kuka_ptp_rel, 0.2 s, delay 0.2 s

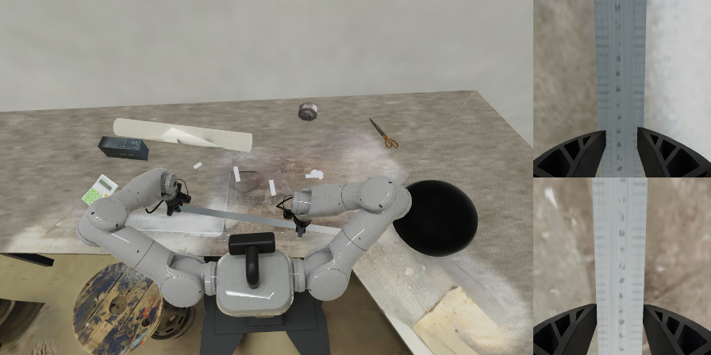R joints -131 53 108 -135 86 40 8, 253 -193 14, 0 0 -100, 98 -21 0, 31. L joints 130 43 -97 -104 -36 6 -46, 366 350 13, 0 1 -100, -98 20 0, 31. Camera -140 -47 1257, 46 0 -89, -4 -100 -2

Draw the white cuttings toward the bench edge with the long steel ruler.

R: PTP_REL {A1 2.16, A2 0.38, A3 0.28, A4 1.32, A5 -0.67, A6 0.33, A7 3.86}
R: GRIP(0.0)
L: PTP_REL {A1 -0.74, A2 0.65, A3 -0.72, A4 1.38, A5 -0.83, A6 -0.84, A7 -2.04}
L: GRIP(0.0)
